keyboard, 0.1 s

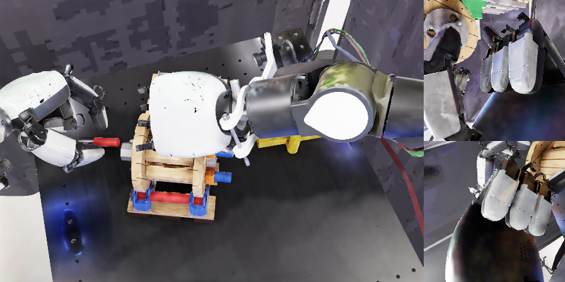R -14 567 322, 0 100 1, 100 0 -10, 11, tips 33 88 69, 33 51 73, 25 75 6, 39 75 -6, 52 74 -22. L -159 609 348, 86 51 -6, 3 7 100, 29, tips 23 -95 69, 22 -39 71, 23 -72 9, 39 -70 -3, 56 -67 -12. Camera 698, 0 87 49, 100 0 0

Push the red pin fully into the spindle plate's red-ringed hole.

R> x11 L> a2 w4 i3 q1 j3 x3
